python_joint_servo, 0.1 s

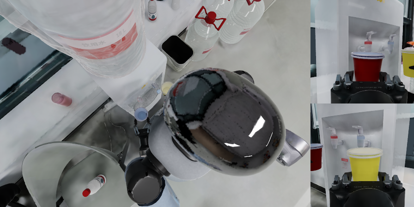R joints -130 87 42 122 10 32 -38, 194 -134 582, 85 51 -14, 52 -85 0, 61. L joints 125 -79 -30 -117 -6 -39 30, 196 73 590, 81 -59 0, -59 -81 0, 58. Camera 75 80 1467, 13 -12 -98, -70 -71 0
right.servo_j([-2.261, 1.510, 0.740, 2.122, 0.177, 0.560, -0.667])
right.gripper.move(0.061)
left.servo_j([2.176, -1.379, -0.524, -2.048, -0.106, -0.688, 0.516])
left.gripper.move(0.058)

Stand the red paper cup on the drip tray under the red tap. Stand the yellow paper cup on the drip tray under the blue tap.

right.servo_j([-2.200, 1.522, 0.701, 2.020, 0.144, 0.604, -0.655])
right.gripper.move(0.059)
left.servo_j([2.081, -1.375, -0.499, -1.921, -0.100, -0.722, 0.531])
left.gripper.move(0.056)
